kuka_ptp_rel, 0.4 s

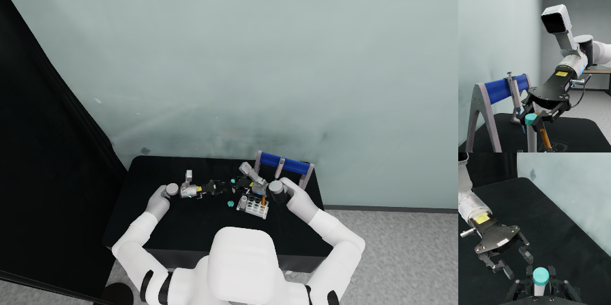R joints 64 41 -71 -98 63 30 10, 506 41 244, 43 77 -47, 88 -47 3, 21. L joints -40 45 53 -69 -60 -14 -59, 492 92 208, 24 -97 0, -97 -24 3, 33. Camera -94 24 1215, 63 4 -78, 9 -100 1

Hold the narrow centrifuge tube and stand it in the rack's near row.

R: PTP_REL {A1 -0.04, A2 -0.01, A3 0.01, A4 -0.05, A5 0.02, A6 0.00, A7 -0.08}
R: GRIP(0.0)
L: PTP_REL {A1 -1.03, A2 -1.70, A3 0.65, A4 0.25, A5 0.76, A6 0.68, A7 1.40}
L: GRIP(32.6)
